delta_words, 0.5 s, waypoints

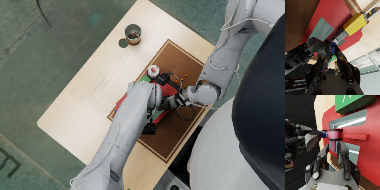R 51 1019 131, -81 56 -14, 45 76 47, 25. L 2 986 130, 0 100 -1, -100 0 2, 7. Camera 1109, 0 98 17, 100 0 0

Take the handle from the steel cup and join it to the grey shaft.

R right 23 up 18 away 3 tipaway 0 close 1 L left 1 away 1 cw 8 close 7
